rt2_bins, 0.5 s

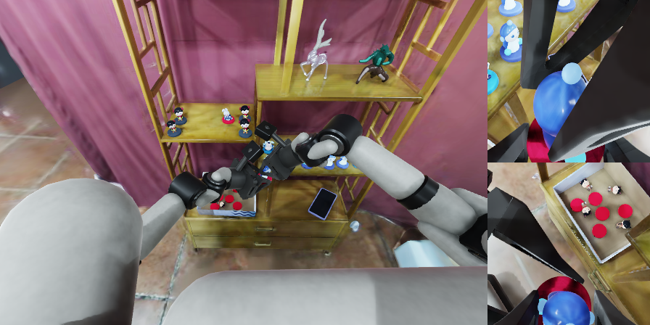R 494 -14 447, 36 51 -78, 81 -58 0, 34. L 487 -7 413, 42 -78 -46, -88 -48 0, 44. Base. Camera 60 63 891, 72 -2 -70, -2 -100 1

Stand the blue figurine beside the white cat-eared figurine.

0 121 122 140 129 128 130 132 127 127 128 128 128 127 162 128 128 128
